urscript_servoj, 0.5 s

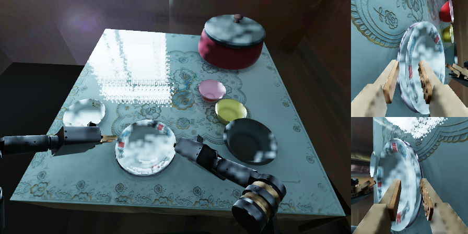R joints 116 -120 48 113 -13 -80 -125, 464 -33 64, 58 57 -58, -12 -64 -76, 20. L joints -115 -91 116 -139 -29 93 -45, 501 192 63, 37 -71 -60, -9 -67 74, 20. Base. Head -2 54. Camera 234 -3 557, 58 -4 -81, -3 -100 2
servoj([2.0229, -2.0911, 0.8458, 1.9745, -0.2276, -1.3918, -2.1775]) # right
rq_move(185) # right
servoj([-2.0022, -1.5810, 2.0247, -2.4217, -0.4986, 1.6204, -0.7862]) # left
rq_move(184) # left
set_base([0.000, 0.000, 0.0000])
set_head([-0.0361, 0.9491])

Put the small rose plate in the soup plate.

servoj([2.0912, -1.9736, 1.0138, 2.2679, 0.0436, -1.6803, -2.3025]) # right
rq_move(187) # right
servoj([-2.1337, -1.4436, 1.7204, -2.2989, -0.8220, 1.7033, -0.8323]) # left
rq_move(187) # left
set_base([0.000, 0.000, -0.0006])
set_head([-0.0343, 0.9473])
